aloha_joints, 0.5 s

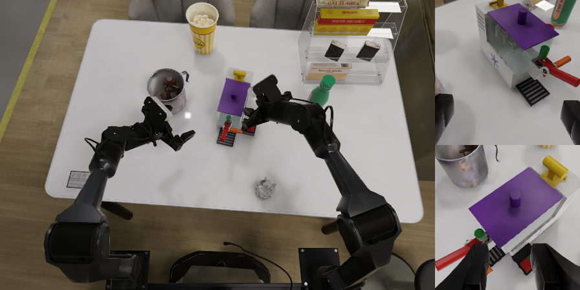R joints 21 105 -95 21 39 -25, 445 -48 229, 50 48 -72, 66 -75 -5, 33. L joints 0 95 -62 -71 45 92, 399 167 201, 58 -62 -53, -73 -69 0, 89. Camera 13 40 978, 38 1 -92, 6 -100 1
[-0.004, 1.664, -1.081, -1.235, 0.792, 1.614, 1.00, 0.370, 1.838, -1.650, 0.367, 0.677, -0.430, 0.37]

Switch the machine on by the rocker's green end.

[-0.004, 1.664, -1.081, -1.235, 0.792, 1.614, 1.00, 0.200, 2.007, -1.651, 0.683, 0.898, -0.966, 0.17]
